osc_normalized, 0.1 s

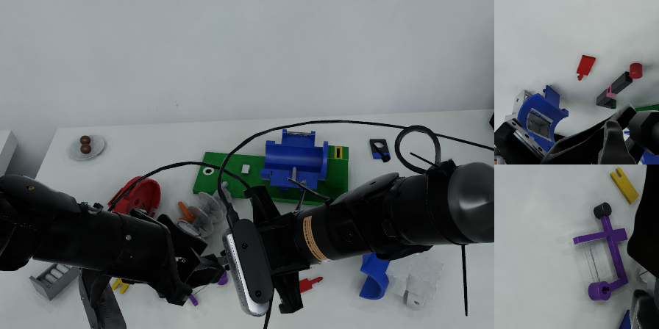R 263 61 94, 23 69 -69, 81 25 53, 11. L 249 95 112, 22 -63 -75, 85 50 -17, 38. Camera -12 20 547, 69 4 -72, 0 -100 -5

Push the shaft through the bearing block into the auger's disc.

[0.000, 0.000, 0.000, 0.000, 0.000, 0.000, 1.00, 0.000, 0.000, 0.000, 0.000, 0.000, 0.000, 0.21]
